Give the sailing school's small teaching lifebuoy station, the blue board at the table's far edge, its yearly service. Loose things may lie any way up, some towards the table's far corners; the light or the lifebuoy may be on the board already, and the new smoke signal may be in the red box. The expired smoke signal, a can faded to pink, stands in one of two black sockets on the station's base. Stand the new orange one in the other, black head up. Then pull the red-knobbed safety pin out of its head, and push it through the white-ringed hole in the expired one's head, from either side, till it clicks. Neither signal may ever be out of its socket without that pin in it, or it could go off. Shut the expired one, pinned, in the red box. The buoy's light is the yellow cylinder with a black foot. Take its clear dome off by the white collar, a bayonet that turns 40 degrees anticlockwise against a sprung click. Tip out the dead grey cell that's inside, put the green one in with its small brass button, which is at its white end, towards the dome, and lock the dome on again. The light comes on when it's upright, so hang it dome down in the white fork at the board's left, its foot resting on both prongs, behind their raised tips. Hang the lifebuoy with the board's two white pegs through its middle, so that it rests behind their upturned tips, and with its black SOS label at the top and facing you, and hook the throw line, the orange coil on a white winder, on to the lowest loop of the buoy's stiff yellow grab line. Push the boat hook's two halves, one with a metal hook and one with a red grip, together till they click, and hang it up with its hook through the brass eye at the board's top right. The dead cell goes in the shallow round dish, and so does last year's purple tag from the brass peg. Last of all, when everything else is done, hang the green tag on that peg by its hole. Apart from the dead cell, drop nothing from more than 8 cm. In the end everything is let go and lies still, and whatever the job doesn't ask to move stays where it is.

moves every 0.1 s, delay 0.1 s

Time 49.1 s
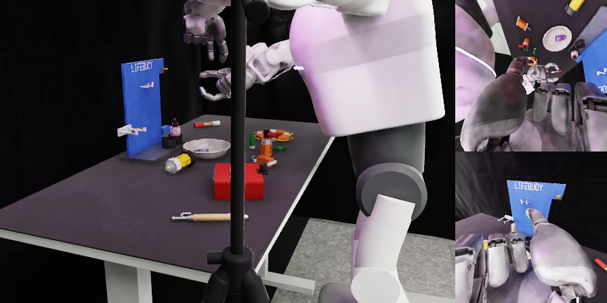C517 R480538580410469469505422563039e591512647 L492522535518597516445496584044e520480430

R497452506520495522500 L516523531500507500500
R498452506521495522500 L519528540501508500500
R498452505521496523500 L523531544501510500500
R499452504521496523500 L524532545501510500500
R500453504521497522500 L526532545502509500500
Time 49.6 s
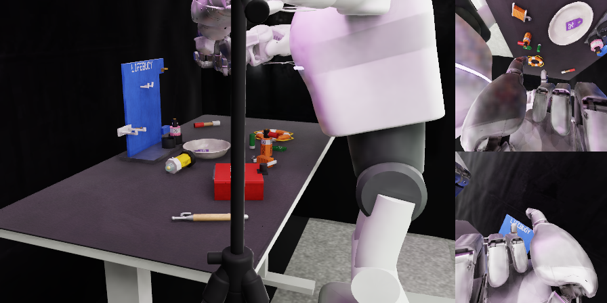C517 R478512583432451445538413530039e592504650 L502537556520597515459495591044e508484446

R500453504520497521500 L527533545502509500500
R501460503517497518500 L527533544502509501500
R501466504515499515500 L528532544502508501500
R500475503511499511500 L529532544502508501500
R500481502508499508500 L530532544502508502500
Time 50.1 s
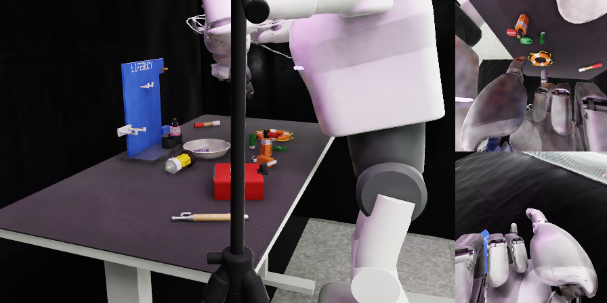C517 R479491585450452427564423507039e592498652 L516555580521597515474490596044e501494470

R500490500504500504500 L530532543503507502500
R500498500 L531531543503506502500
L530532540502506502500
L530532538503507503500
L524531529502506503500
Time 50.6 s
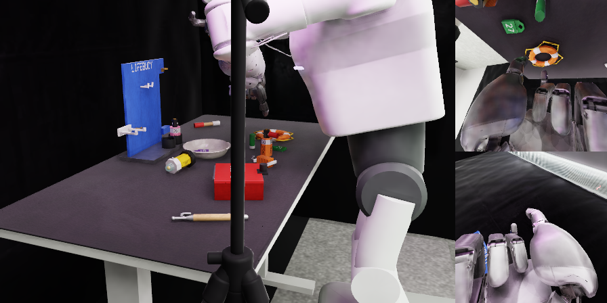C517 R479489585452453426566425504039e592496652 L531573603518597518486484598044e503505494

L518529521501505502500
L511524513501503501500
L507519506
L503510502
L502502500
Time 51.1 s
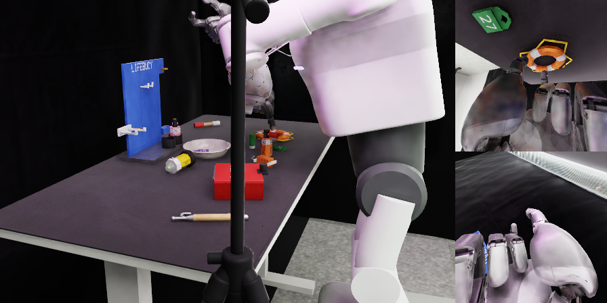C517 R479489585452453426567425504039e592496652 L537584609517597518491483598044e509512505

hold
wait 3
L502509503
L505518505
L507520505
L506519505
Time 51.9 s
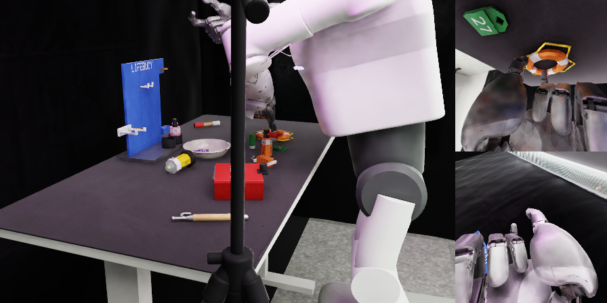C517 R479489585452453426567425504039e592496652 L538590611516597518491483598044e511515507

L504514503
L503510502e508513499
L502505501e505510497
hold
hold
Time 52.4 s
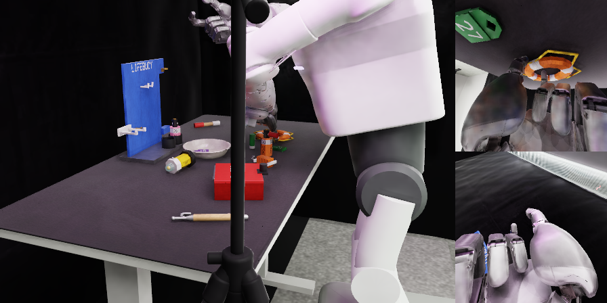C517 R479489585452453426567425504039e592496652 L540595612517597518491483598044e515519509

hold
L500500500500499500460
L500500500500499500460
L499501500500500500484
L499500500500500500485
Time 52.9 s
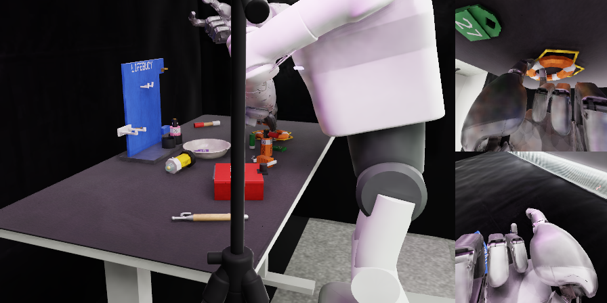C517 R479489585452453426567425504039e592496652 L539595612517597519491482598017e514519509

L500500499500500500485
hold
hold
hold
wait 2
L500488500499499500490
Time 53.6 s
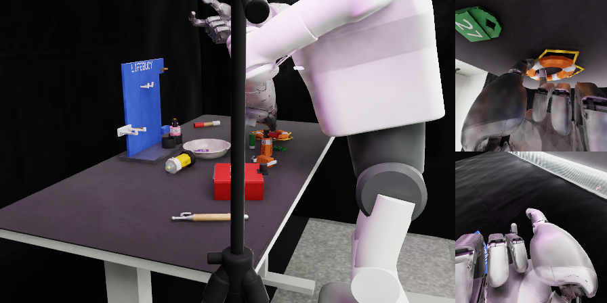C517 R479489585452453426567425504039e592496652 L539595612517597519491482598017e514519507

L500475500499498499490
L492471495498490490490
L485471489496482483490
L476471482494479481490
L471469478494479480490
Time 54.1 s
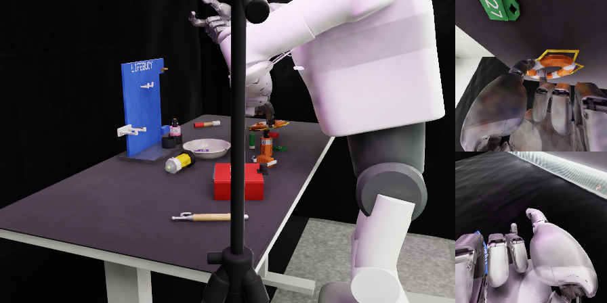C517 R479489585452453426567425504039e592496652 L534580607533593517466495594015e509516497

L467468475494478480490
L468468474494478480490
L468468473494478481490
L469468473494478481490
L469468473494478480490
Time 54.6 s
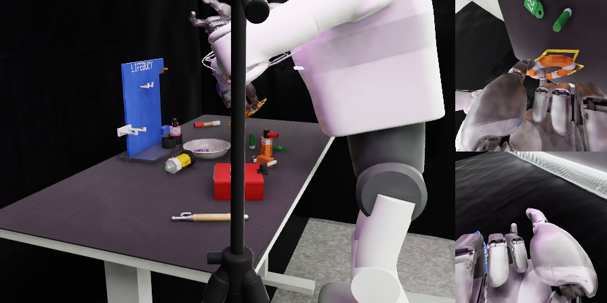C517 R479489585452453426567425504039e592496652 L516563592558577527434525571015e506514477

L469468472494478480490
L469469472494479482490
L470469472494480483490
R499512505502502500500 L475473476495482485490
R499524510504505500500 L479477480497485487490e497476480
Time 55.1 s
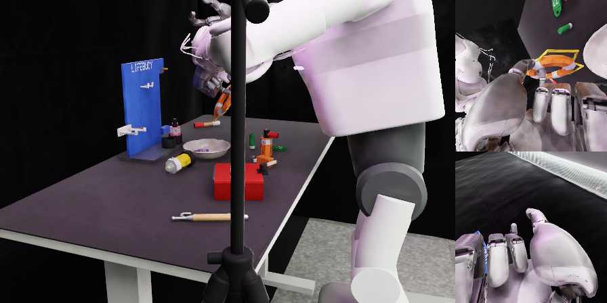C517 R479491585451454426567426502039e593497652 L500547577568559544427556538015e506509462

R498537515506508499500 L485482486498489490490e495473485
R496547518507510498500 L487486489498491494490
R498554519508511498500 L495493495499496497490
R501556519508511498500 L499498500
R507556518508510497500 L500499501e495482500
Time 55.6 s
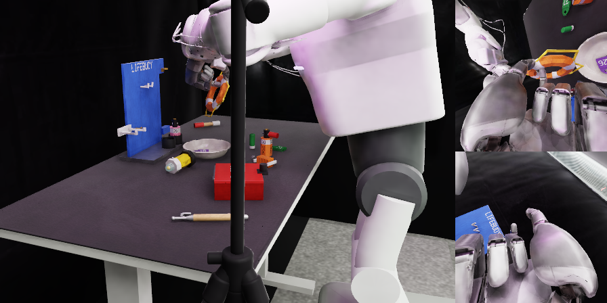C517 R478516595437465431563425480039e595501651 L495541572568553551429565527015e505502456

R512556516509509497500 Le494478500
R518555512509507497500 L498498500
R523553509509506497500
R527549503509504498500 L499497501
R530545496508502498500 Le495478502
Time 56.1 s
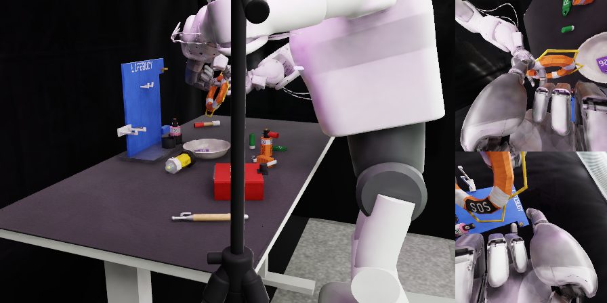C517 R489546600427480434556428459039e599507650 L495541572568553550429565528015e504497457

R524534487506500499500 Le495475502
R518523479505498501500e506518493 L498498500
R504509481503499501500e502518492
R492502486
R492498493 Le497482502
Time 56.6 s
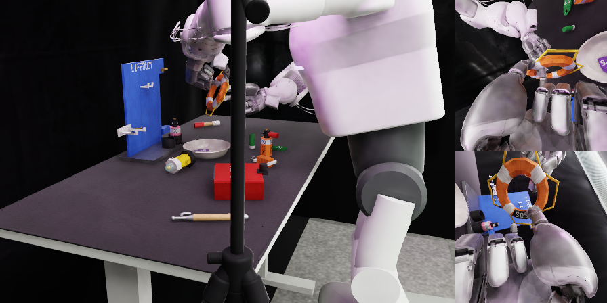C517 R495556592428485433556431454039e601513647 L496541572568553550429565528015e503493457

R498500498 Le497484502
hold
hold
hold
hold
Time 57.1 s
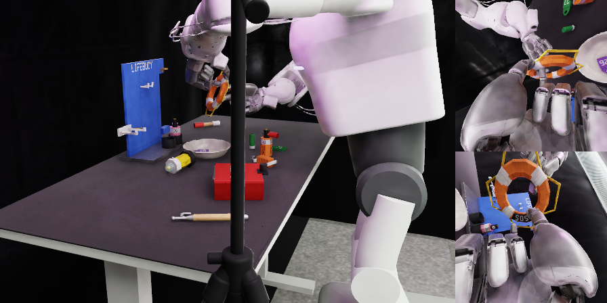C517 R494556591428485433557431454039e599514647 L495541572568553551429565528015e502490458

hold
hold
hold
hold
hold
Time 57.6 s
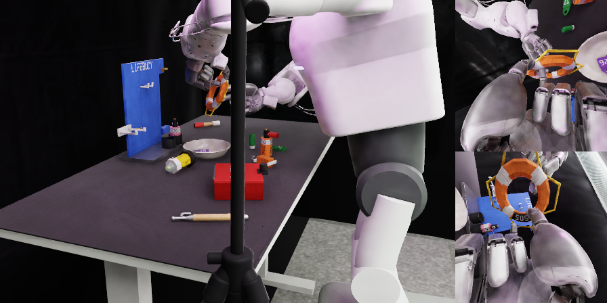C517 R494556591428485433556431454039e600513647 L495541572568553551429565528015e502490458

R504497503506499504500 L496511496501499496490
R508495506513498507500 L493522491502499492490
R510489510519497509500 L482526487505496486490
R511482511524496512500 L471525487510493481490e503517501
R508478510526496515500e515489504 L469511490515493480490e502517504
R505476509526495516500e514491503 L468495495519494481490
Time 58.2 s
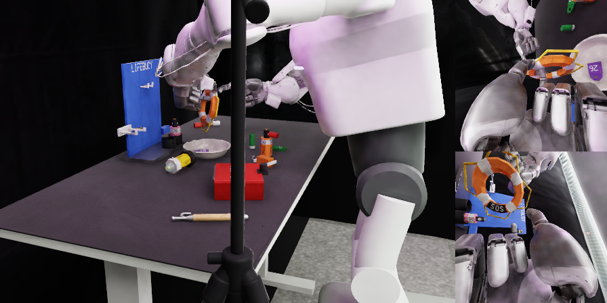C517 R499547596434498425572467438040e603508650 L484551567574523563447578534015e504497458

R500480508525494515500 L472482499521495483490
R494481508526493515500 L477474502523495485490
R490485507526493514500 L481471503525495487490
R486488507526494514500 L484472502525496488490
R482489505527494514500 L485475500524495489490
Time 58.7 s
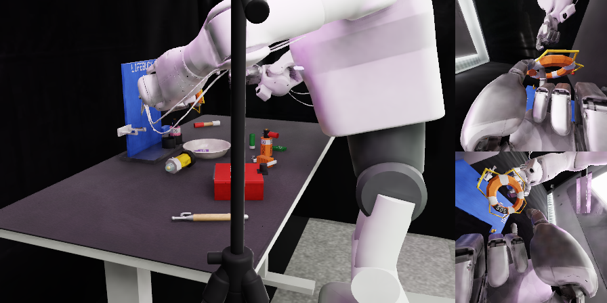C517 R496538599442520421581520445040e603504651 L470538567567472569463568564015e505507463

R480490504527494514500 L485479499523494490490
R477488500526495515500e486505498 L487484499519495491490
R475487496526495516500e483506497 L488487499516496493490
R477486487524493516500 L491490500512497495490
R478483481523493517500 L495492501509498496490
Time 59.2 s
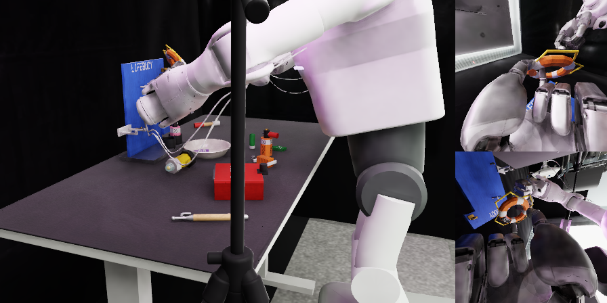C517 R484532597441542431573564476040e595504650 L463529567554441559465548580015e507514470

R484491480520493513500 L497496500505499498490
R488498480517493508500 L500499500
R489504483510496504500
R489507487503499501500
R494505493
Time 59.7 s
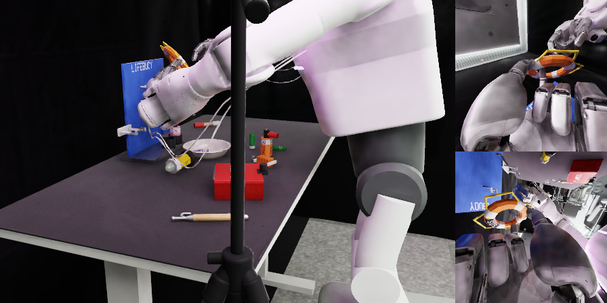C517 R476532588441550437564577501040e586505648 L463528567553437557465545582015e507516472

R499501498
hold
hold
R494504494
R488509488501499501500
R487510486
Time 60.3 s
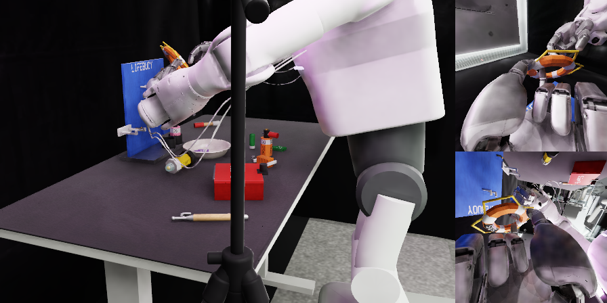C517 R473534585440550437563577501040e582507646 L463528567553437557465545582015e507516472

R488509487
R492507490
R495505493
R497503497
hold
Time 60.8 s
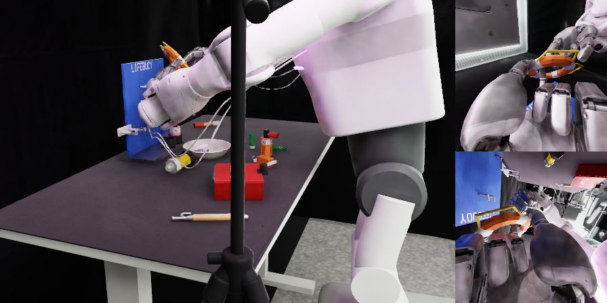C517 R469537580441550437563578502040e576509643 L463528567553437557465545582015e507516472

hold
hold
R500500499500500500460
R500500499500500500460
R500500500500500500481
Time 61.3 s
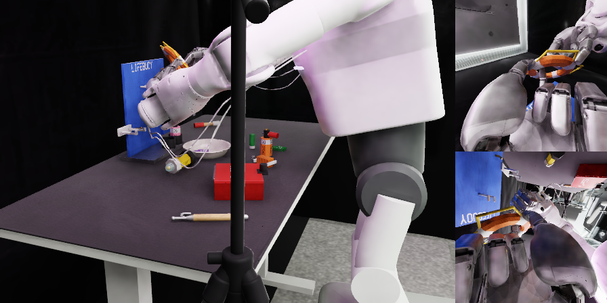C517 R469537580441550437563578502022e576509643 L462528567553437557465545582015e507516472

R500500500500500500481
R500500500500500500481
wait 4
L500500500500500500529
L500500500500500500529
L500500500500500500520
hold
hold
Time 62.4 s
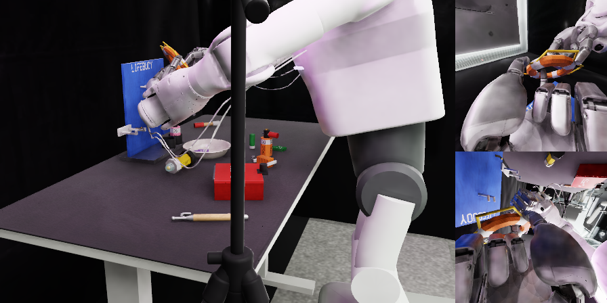C517 R469537580441550437563578502022e576509643 L462528567553437557465545582038e507516472

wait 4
L494507493
L487515487
L491516484495500504500
L498514483492499508500
R501497507494504499490 L514510476487498514500
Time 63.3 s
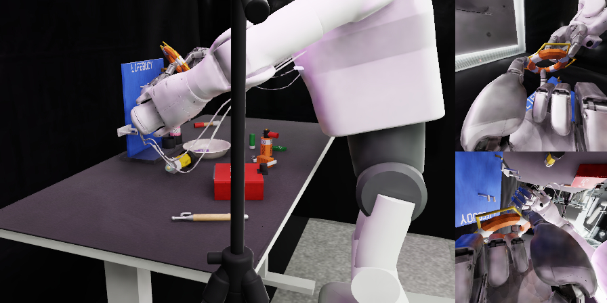C517 R469537580441550437563578502022e578510643 L459534560556444561462548579038e508515468

R502495514488507498490 L532506473483499518500
R500493525479512494490e518512501 L532504470483497518500e516480437
R497490534472515491490e520514501 L532504473484497517500e520481445
R496494536470514488490 L527504477487497515500
R494495536468513487490 L522502480489497512500
